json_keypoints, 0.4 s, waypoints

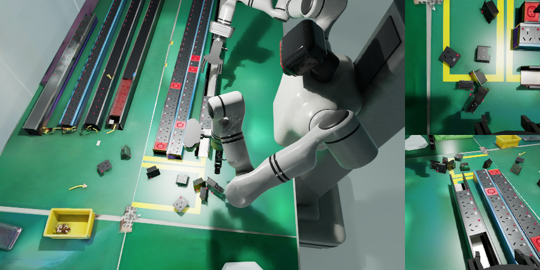R 326 -296 139, 21 57 -80, 96 -26 6, 62. L 255 143 154, 0 0 -100, 0 -100 0, 62. Camera 262 546 1014, 6 -51 -86, -99 -11 0
{"right": {"points": [301.9, -364.8, 235.0, 287.0, -285.9, 136.8, 366.0, -307.0, 142.1]}, "left": {"points": [255.1, 142.9, 274.1, 255.0, 102.4, 153.9, 254.6, 184.4, 154.2]}}

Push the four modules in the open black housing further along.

{"right": {"points": [305.6, -361.2, 227.3, 278.0, -286.8, 128.4, 359.1, -298.3, 131.1]}, "left": {"points": [255.7, 143.0, 273.8, 255.8, 102.5, 153.6, 255.5, 184.5, 153.9]}}
